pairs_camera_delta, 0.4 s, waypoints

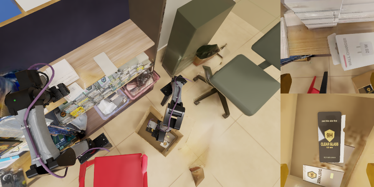R 138 311 1125, -19 29 94, 43 -84 35, 92. L -428 13 648, -27 -1 96, 81 -54 22, 93. Camera 1425, 0 -36 -93

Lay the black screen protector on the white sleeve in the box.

R: position x=+4 y=-22 z=-40 rotation rx=+2.5 ry=+0.4 rz=+0.4 grip=+1 | L: position x=+0 y=+0 z=+0
